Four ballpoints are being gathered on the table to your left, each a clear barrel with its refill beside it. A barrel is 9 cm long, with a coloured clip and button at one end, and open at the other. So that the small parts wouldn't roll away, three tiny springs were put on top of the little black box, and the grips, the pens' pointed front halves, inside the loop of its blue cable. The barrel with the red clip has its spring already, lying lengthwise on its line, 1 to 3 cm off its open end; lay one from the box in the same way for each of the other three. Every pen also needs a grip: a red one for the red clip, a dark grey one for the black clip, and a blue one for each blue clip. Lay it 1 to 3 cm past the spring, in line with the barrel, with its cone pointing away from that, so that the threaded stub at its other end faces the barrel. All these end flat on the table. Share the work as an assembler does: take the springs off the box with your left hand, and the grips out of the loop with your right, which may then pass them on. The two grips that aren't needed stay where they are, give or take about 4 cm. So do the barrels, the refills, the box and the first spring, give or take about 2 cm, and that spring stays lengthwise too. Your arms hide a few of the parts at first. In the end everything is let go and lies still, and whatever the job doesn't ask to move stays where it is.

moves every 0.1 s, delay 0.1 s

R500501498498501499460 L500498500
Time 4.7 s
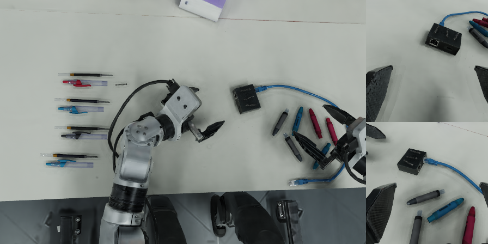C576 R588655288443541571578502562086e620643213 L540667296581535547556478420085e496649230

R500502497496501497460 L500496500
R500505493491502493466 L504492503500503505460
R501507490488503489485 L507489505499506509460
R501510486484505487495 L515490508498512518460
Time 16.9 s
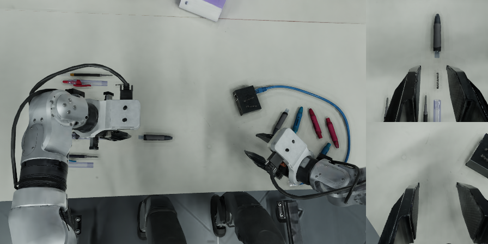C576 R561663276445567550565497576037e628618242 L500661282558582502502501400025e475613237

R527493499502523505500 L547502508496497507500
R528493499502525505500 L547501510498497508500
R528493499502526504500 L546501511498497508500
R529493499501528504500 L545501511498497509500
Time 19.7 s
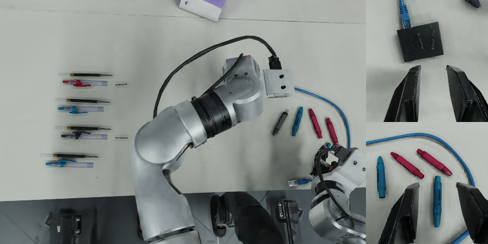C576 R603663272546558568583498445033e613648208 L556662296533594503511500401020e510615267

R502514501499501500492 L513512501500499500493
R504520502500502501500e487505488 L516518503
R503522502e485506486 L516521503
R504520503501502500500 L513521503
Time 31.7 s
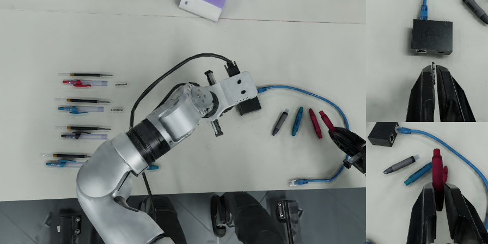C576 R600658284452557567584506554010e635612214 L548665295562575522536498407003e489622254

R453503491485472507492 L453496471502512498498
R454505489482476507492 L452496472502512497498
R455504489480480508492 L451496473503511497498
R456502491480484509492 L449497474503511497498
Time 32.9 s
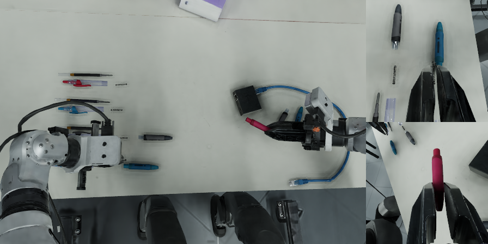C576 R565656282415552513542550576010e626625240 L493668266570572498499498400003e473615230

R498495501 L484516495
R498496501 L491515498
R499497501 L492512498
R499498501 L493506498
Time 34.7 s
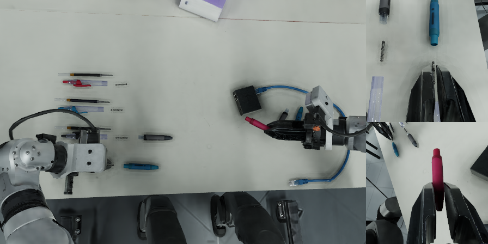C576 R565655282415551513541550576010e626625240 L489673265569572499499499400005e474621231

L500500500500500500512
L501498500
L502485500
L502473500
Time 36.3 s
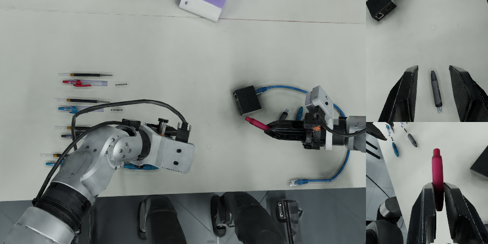C576 R565655282415551513541550576010e626625240 L524656275561577518480536409031e473606231

L547489516518507506500
L546490516518506506500
L544491515517506506500
L543491515517506507500
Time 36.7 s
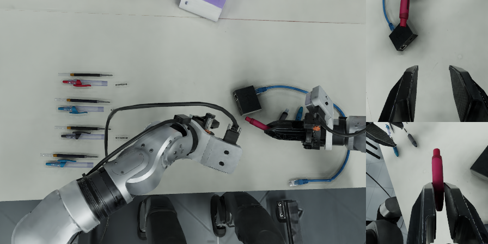C576 R565655282415551513541550576010e626625240 L541652280559576527471552420031e477614241

L538497514514505506500
L535502512511503505500
L528508510507501503500
L525511510506500501500
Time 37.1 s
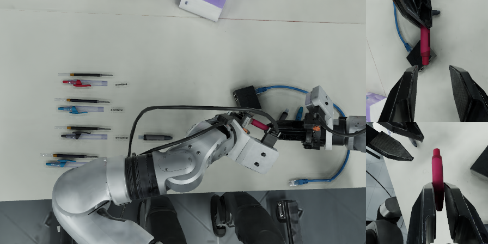C576 R565655282415551513541550576010e626625240 L554653283557576532464558427031e485619252

L517508509505500500500
L513502507505501499500
L507495506505501499500
L507492504504501499500
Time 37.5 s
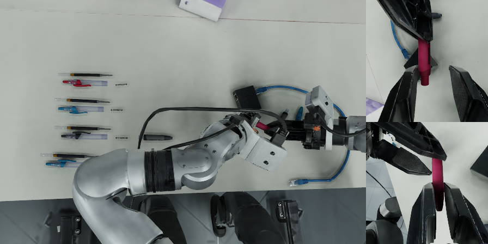C576 R565655282415551513541550576010e626625240 L557658284555577533464558427031e489622255

L506491504504501498500
L506491504504501498500
L506491503504502498500
L507491502504502498500
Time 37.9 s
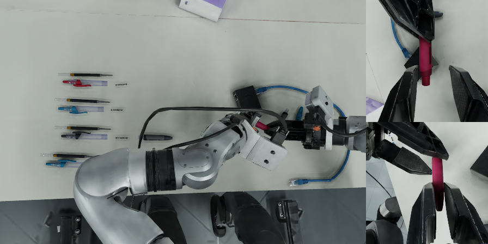C576 R565655282415551513541550576010e626625240 L557658285555577533464558427031e490622255

L505492503504501499500
L503494502503501499500
L502496501
L502498500
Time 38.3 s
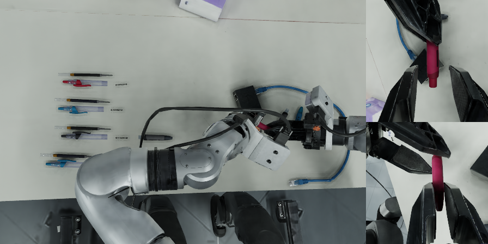C576 R565655282415551513541550576010e626625240 L558656285556575535464560429031e490622255

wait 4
L501499499
L502499498
L501499498500499500468
L500501499499499501468
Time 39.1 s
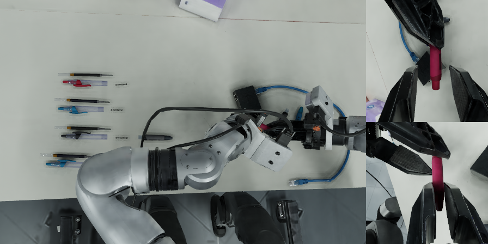C576 R565655282415551513541550576010e626625240 L559655285557574535464561430024e491622256

L499501500499499501483
L499501500500500500491
L499501500500500500491
L500501500500500500491
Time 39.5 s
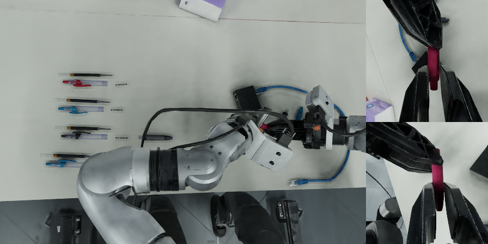C576 R565655282415550513541550576010e626625240 L559655285556575536464561429010e491622256

R500501499499500500523
R500501499499500500523
R502500499500500500518 L499501500
R503499499
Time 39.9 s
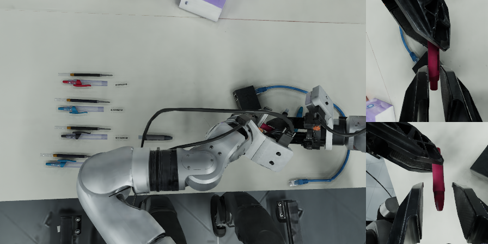C576 R565655282415551513541550576030e626625240 L559655285556574536464561430010e491622256

R513493498 L492501503
R523487498 L485501507
R526487500503498499506 L474501513497497501491
R522489501506494499506 L469501515495496500491
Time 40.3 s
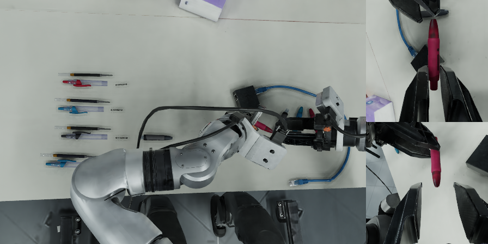C576 R570652281415551512541550576033e628622239 L556656287555575536464561429010e488621254

R518498505511489496500 L463503516491492501491
R516504509514485493500 L461504516488490501491
R514510510516482491500 L458505517486488501491
R514513509517480489500 L455506518485487501491
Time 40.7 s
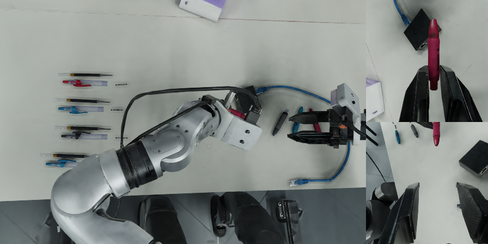C576 R575651283415553507531538587037e629619239 L543658293550580534469552421010e483618250

R515513509517478487500 L455506519485486502491
R515513509517476486500 L455506519485486502491
R516514509517474485500 L454505520485486502491
R517514509517473484500 L453505519486486501491
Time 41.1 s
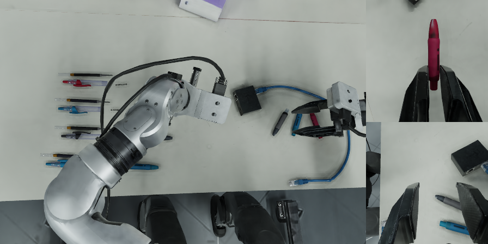C576 R579654287424565495505514599037e625619245 L525661299540588524482534408010e483616250

R517513509517471483500 L454505519486486501491
R517513509516470482500 L454506518486486502491
R517514509516469481500 L461509515488488502491
R518514508516468480500 L467513511490490502491
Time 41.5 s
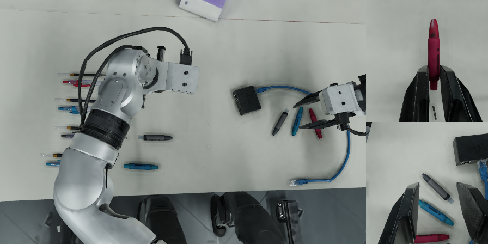C576 R583657290439578486475498597037e620618251 L513663306535592517494520402010e485616253

R519513508516465480500e481487518 L478519506494494501491
R519512509516463479500e480486518 L487523503497497500491
R520513508515461479500 L493520501
R519514507514460479500 L496518500
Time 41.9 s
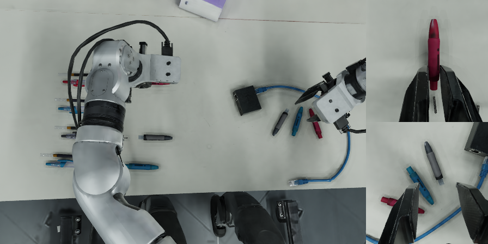C576 R587659294465592483436490576037e613615258 L507670308534593512500513401010e490618257

R519511507513464481500 L497510500
R517509507511468483500 L497504500
R513506504507480488500 L497500500
R509503502504488492500e495490503
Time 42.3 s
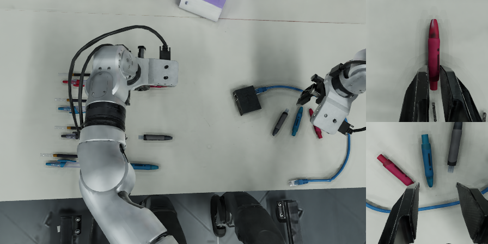C576 R591663296490599488409496542037e607613262 L506674308533594513500513401010e492620257

R507501501502495496500e500491501
R505501500500498497500
R503501499
R502499501
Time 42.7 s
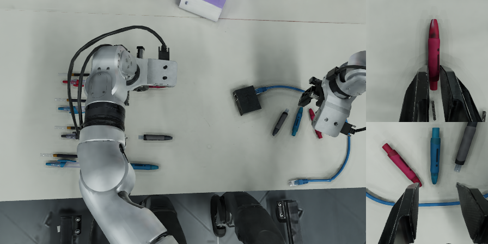C576 R592664296495599489406499535037e606611262 L506674308533594512500513401010e492620257

R502499501
R502499501
hold
hold
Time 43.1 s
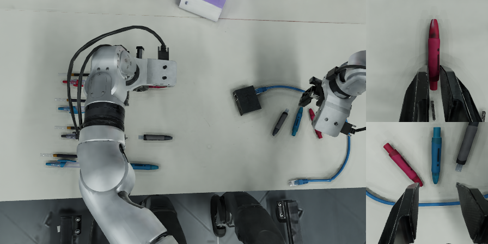C576 R592663296496599489406500535037e605611262 L505674308533594512501513401010e492620257

hold
hold
R500503500500500500488 L500500500500500500514
R500506499500500500488 L500501500500500500513
R500514497500500500492 L500499500500500500510
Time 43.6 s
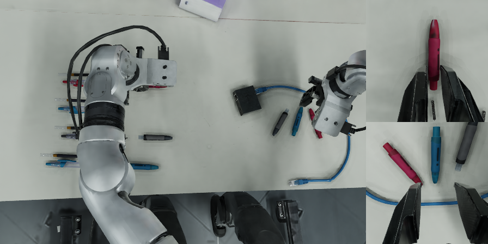C576 R592663296496599489406500535030e605611262 L505674308533594512501513401016e492620257

R499521495 L501498500
R501524495 L501485500
R501523497 L501474500
R500518498 L505468498499498498510
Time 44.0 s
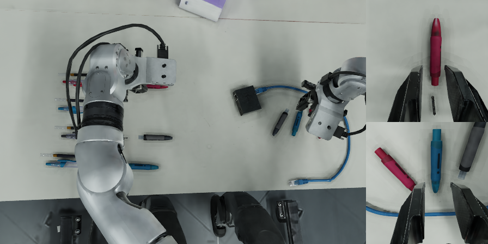C576 R592669296495599490406499535026e606613262 L505671308532594512501513401022e491619257

R502513498 L511469497498496495510
R503507498 L516478493495493490506
R502505497 L520486491494492486500
R501504497499500499475 L523491490492491484500
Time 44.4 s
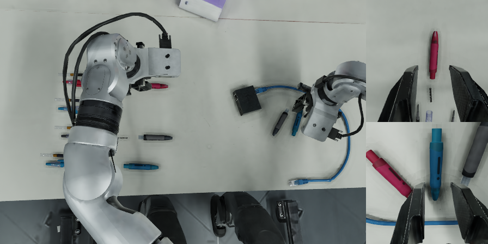C576 R592672296495599490407499536026e604615262 L507662307537592512507509401031e488615255

R501504497499500500475 L523492489491490483500
R502503498500500500488 L523493488490490483500
R502503498500500500491 L523493488489490483500
R502496498499500499491 L522492488488491483500
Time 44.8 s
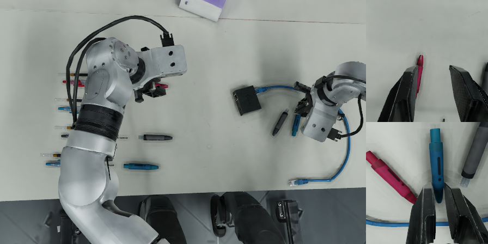C576 R591673296495599491407498535010e605615262 L515659302553585507520496402032e486616254

R502490498499500499491 L522492488488492482500
R499476498499502502491 L523493488487493482500
R493463501500504506491 L524493488486493482500e500502499
R482463502499510515491 L524492488485493482500e500502500
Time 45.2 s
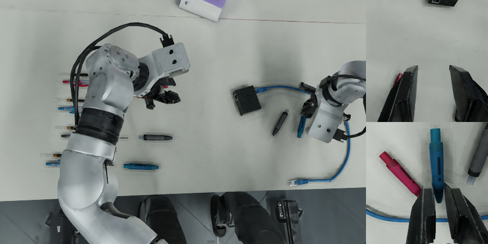C576 R593669294496599489407501537010e607613261 L522657299568573501527477406032e486617253

R474470501498516523491 L522494487484493482500
R468477500500521529491 L522493487483494482500
R465480500503523531491e529492482 L523492487482494482500
R462481501509520528491e530490479 L522491488481494483500
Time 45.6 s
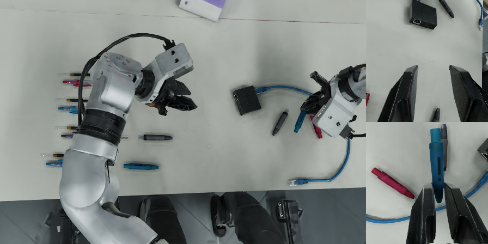C576 R586659295466594494422476558010e615610257 L530654294583556494527451417032e486619253

R461483500511517524491 L521492488481493483500
R461483499516512520491 L521492488480493483500
R462482500520509517491 L521492488479494483500
R463480502527503513491 L522491488478495483500
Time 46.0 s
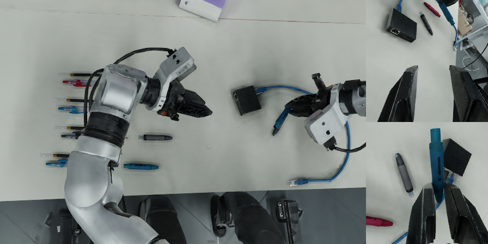C576 R576656294448584513440453565010e623608250 L536652290591540490523431431032e487622253

R463479503531498511491 L521491488477494484500
R465478503536491508491 L517493490479494486500
R466478502539487506491 L516493491481496488500
R470479502538483504491 L511494493488498491500
